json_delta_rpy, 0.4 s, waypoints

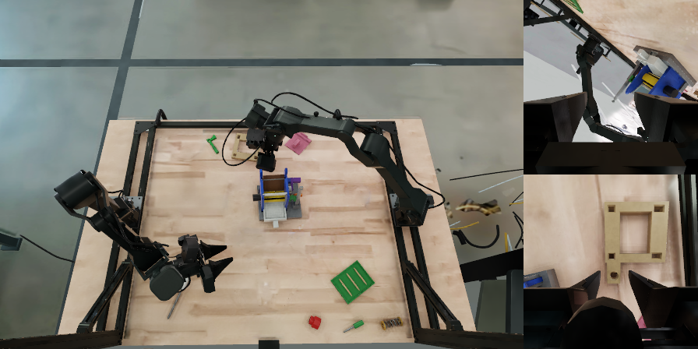R 232 10 41, 4 26 -97, 99 -16 0, 41. L -136 122 120, 35 -92 -20, 71 40 -58, 51. Camera -302 28 1027, 42 -1 -91, 0 -100 1

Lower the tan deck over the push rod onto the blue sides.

{"right": {"position": {"x": 0.9, "y": 6.8, "z": -27.5}, "rotation": {"roll": 0.2, "pitch": 0.2, "yaw": 0.0}, "grip": 0.53}, "left": {"position": {"x": -0.1, "y": 0.0, "z": -0.2}, "rotation": {"roll": 0.1, "pitch": -0.1, "yaw": -0.1}, "grip": 0.65}}
